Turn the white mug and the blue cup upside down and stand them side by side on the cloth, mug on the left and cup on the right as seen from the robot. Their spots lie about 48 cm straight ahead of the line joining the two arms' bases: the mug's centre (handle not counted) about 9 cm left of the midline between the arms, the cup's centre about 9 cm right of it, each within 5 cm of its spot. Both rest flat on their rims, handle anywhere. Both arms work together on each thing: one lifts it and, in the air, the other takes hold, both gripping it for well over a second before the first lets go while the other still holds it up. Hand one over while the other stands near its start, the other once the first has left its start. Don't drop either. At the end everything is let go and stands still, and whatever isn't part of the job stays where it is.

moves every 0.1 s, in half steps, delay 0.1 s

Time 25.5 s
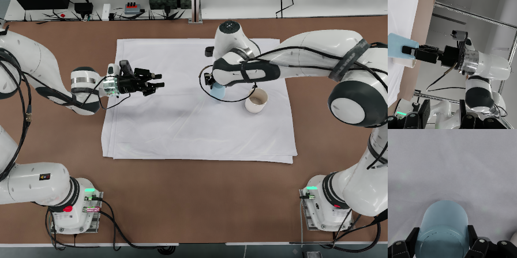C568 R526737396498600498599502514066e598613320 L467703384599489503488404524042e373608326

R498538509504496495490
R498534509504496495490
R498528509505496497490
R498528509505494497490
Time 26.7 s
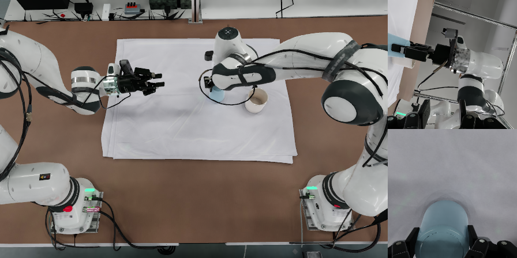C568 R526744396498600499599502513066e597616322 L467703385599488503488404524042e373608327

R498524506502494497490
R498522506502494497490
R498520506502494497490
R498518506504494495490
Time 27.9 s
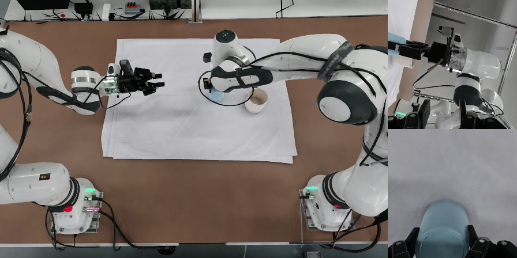C568 R525747397500600500599500516066e595618323 L467703385599488503488404523042e373608327

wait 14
R502500497500500500523
R502500497500500500523
R502500497500500500523
R501500498500500500518
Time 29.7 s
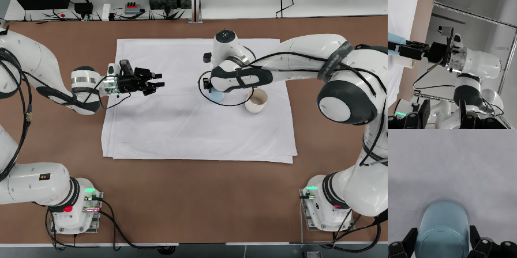C568 R525747397501600499599500516084e595618323 L467703385599488503488404523042e373608327

R500498500502500501505
hold
hold
hold
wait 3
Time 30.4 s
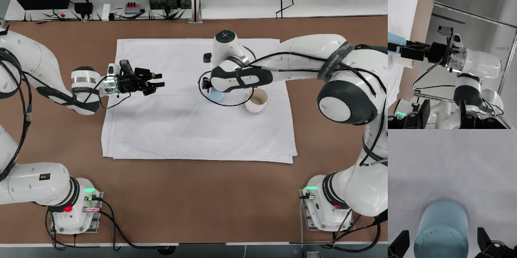C568 R525747397500600500599500516089e595618323 L467703385599488503488404524042e373608327

hold
R501480498
R501462498
R504434498
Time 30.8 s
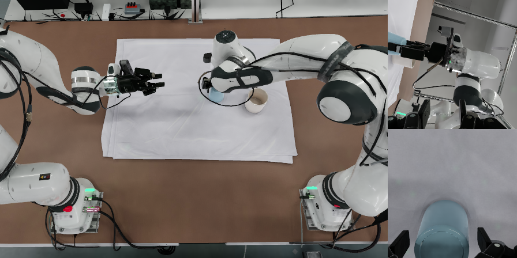C568 R525747397500600500599500516089e596617323 L467703385599488503488404524042e373608327

R508412493498498499500
R518400487498492499500
R528396481497488498500
R544406471497482498500
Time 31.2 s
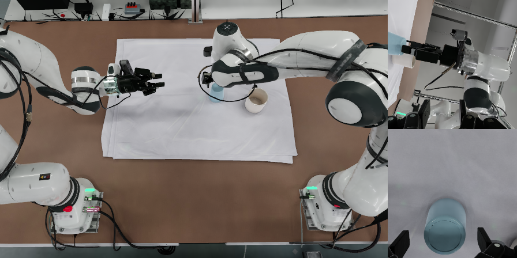C568 R525736398500600502599500516089e598613319 L467703385599488503488404524042e373608327

R557416464496480499500
R572432458496478499500
R581444450496478499500
R586456443497478500461
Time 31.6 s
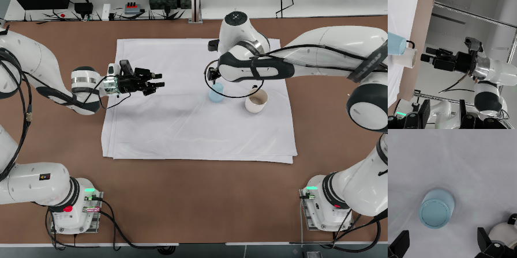C568 R534723394501600502597499525089e606605312 L467703385599488503488404524042e373608327

R587464439496478502461
R588472437496478502462
R586478438498478503478
R584484439496478505493
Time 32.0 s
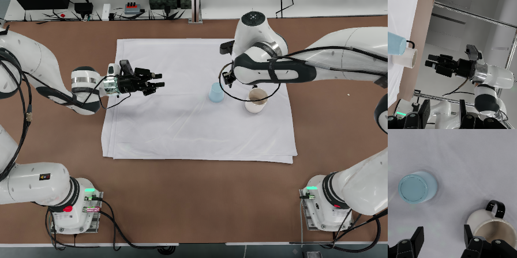C568 R545719388502600501594498533053e613599304 L467703385599488503488404524042e373608327

R581488440498478506500
R577492442498480506500
R568496447498482506500
R552496454497484507500
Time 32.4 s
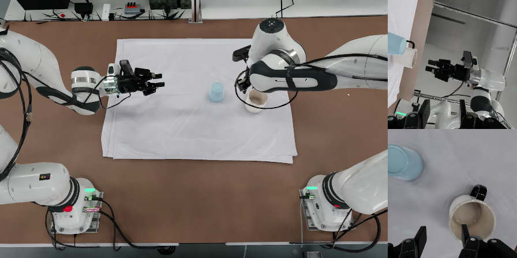C568 R559719380503600501591497542050e620594296 L467703385599488503488404524042e373608327

R540498463497486507500
R531498471497488507500
R524500476498490509500
R518498481498492509500
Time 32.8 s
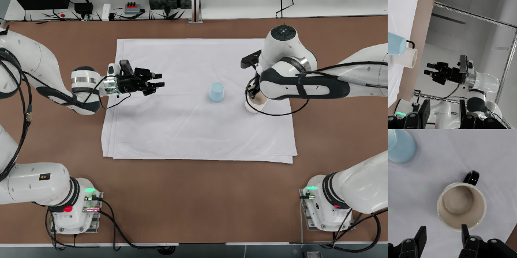C568 R567721375504600501588496548050e624593291 L467703385599488503488404524042e373608327

R514496483498494509500
R507492488497496507500
R503494490497496507500
R502498491497494507500
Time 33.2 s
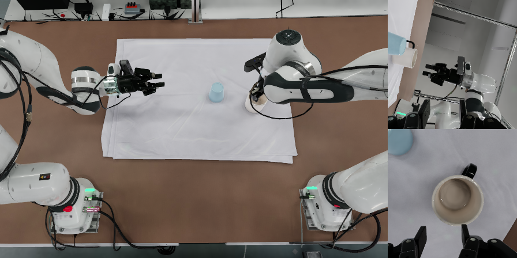C568 R570722373504600501587496549050e625592289 L467703385599488503488404524042e373608327

R502502491497494507500
R503502493498494509500
R499498494498496509500
R497492498498498509500
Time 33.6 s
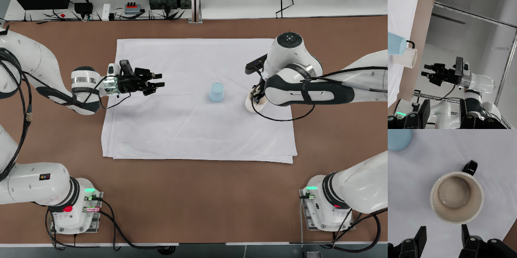C568 R571724372504600501586496551050e626592289 L467703385599488503488404524042e373608327

R494488498497498507500
R493486499497498507500
R493486499497498507500
R493486499497498507500
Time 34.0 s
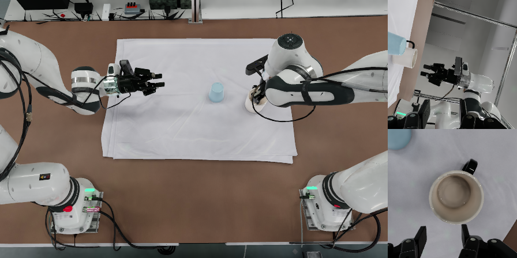C568 R571724372503600501586497551050e626592289 L467703385599488503488404524042e373608327

R494486501498498506500
R496490499
R497494498
R497498495
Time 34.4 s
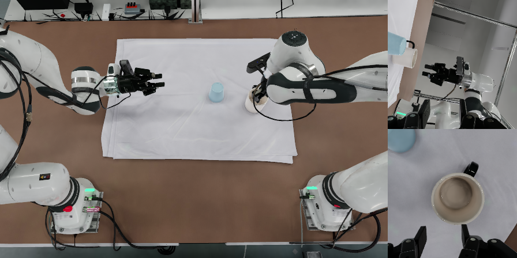C568 R571722372500600501586500551050e626592288 L467703385599488503488404524042e373608327

R498502496
R498502496
hold
hold
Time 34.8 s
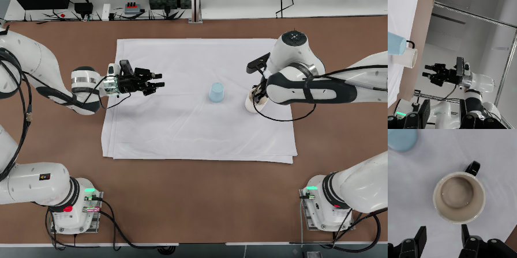C568 R570722372500600500586500552050e626592287 L467703385599488503488404524042e373608327

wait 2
R484508510
R471514518
R455536528501500498500
R442560538
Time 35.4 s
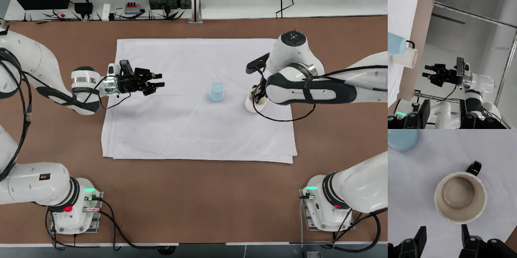C568 R569722372500600500585500552050e626592288 L467703385599488503488404524042e373608327

R446588539501502496500
R457608538502504494500
R471608533502502494500
R482600529503502493500
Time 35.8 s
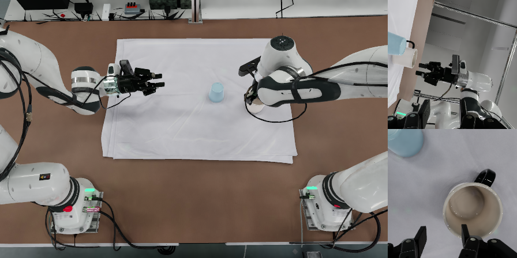C568 R563733374500600500586500552050e620595297 L467703385599488503488404524042e373608327

R487576526505500494500
R488558524505500494500
R490536522505500497500
R491522521505500497500
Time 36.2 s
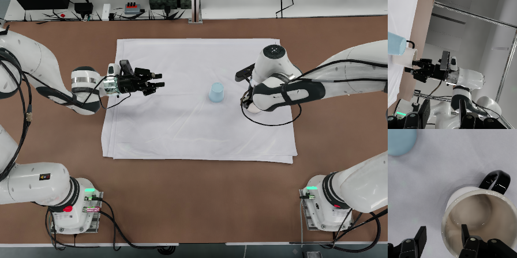C568 R563742375501600499586500551050e616597303 L467703385599488503488404524042e373608327

R492516519505500497500
R493514518505500497500
R493514518505500497460
R493516518505500497460
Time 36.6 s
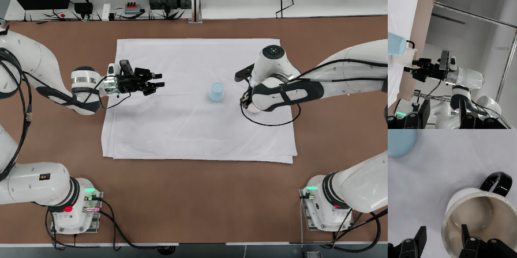C568 R563742375501600500586500551049e616598304 L467703385599488503488404524042e373608327

R495516516504498495460
R496514512502498497467
R497510507501500498483
R499506502501500498491
